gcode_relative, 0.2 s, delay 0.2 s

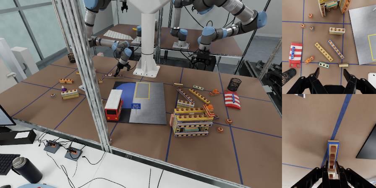R 231 -289 24, 13 -48 -87, 97 26 0, 31. L 289 512 253, 0 1 -100, -1 -100 -1, 88. Camera 1442 365 842, -75 -23 -62, -29 96 0

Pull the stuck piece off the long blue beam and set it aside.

T1 G91 G1 X3.3 Y9.1 Z12.3 A0.0 B0.0 C-2.0 S0.0
T2 G91 G1 X9.6 Y-11.1 Z-0.8 A1.5 B-0.6 C-7.0 S53.2
